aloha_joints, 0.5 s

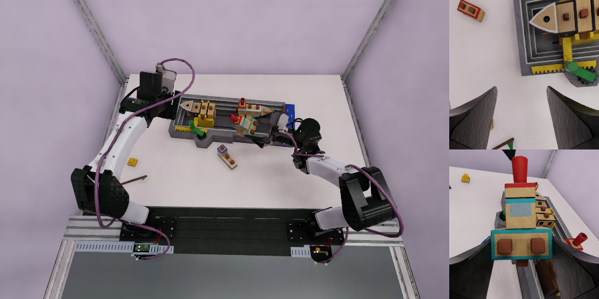R joints 18 82 34 54 -53 -13, 313 -65 220, 31 95 7, 89 -32 32, 63. L joints -11 84 79 -38 -6 7, 392 249 221, 73 -3 -68, -20 -97 -17, 61. Camera -168 6 935, 48 2 -88, 2 -100 -2
[-0.199, 1.467, 1.376, -0.661, -0.097, 0.114, 0.71, 0.315, 1.423, 0.588, 0.948, -0.931, -0.232, 0.73]

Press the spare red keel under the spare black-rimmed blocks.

[-0.162, 1.675, 1.460, -0.528, -0.312, -0.121, 0.71, 0.312, 1.416, 0.622, 0.938, -0.935, -0.253, 0.25]
